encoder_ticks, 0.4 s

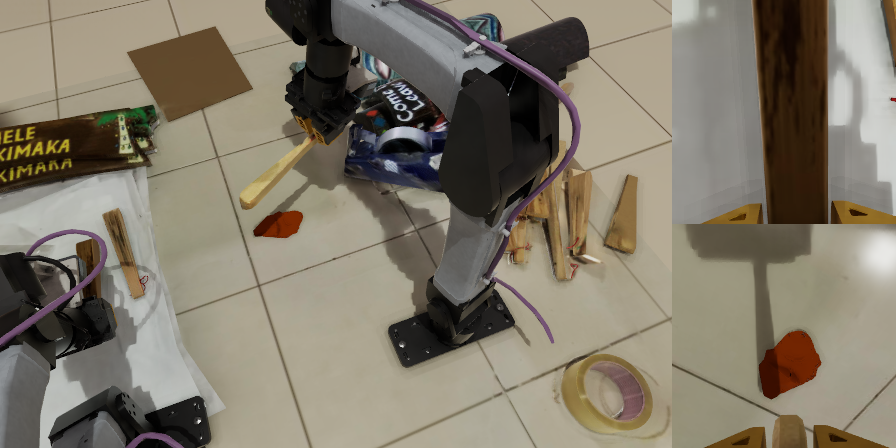R joints 18 98 95 -81 -4 78, 310 -136 189, 9 10 -99, -86 -50 -13, 12. L joints 12 47 23 -41 4 11, 188 280 50, 44 2 -90, 1 -100 -2, 20. Camera -133 -8 697, 48 -16 -86, -34 -94 -1
2254,3161,3129,1131,2007,2938,12,2188,2578,2311,1582,2095,2172,20

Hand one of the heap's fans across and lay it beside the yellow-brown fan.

2254,3161,3129,1131,2007,2938,0,2175,2565,2277,1642,2111,2157,0
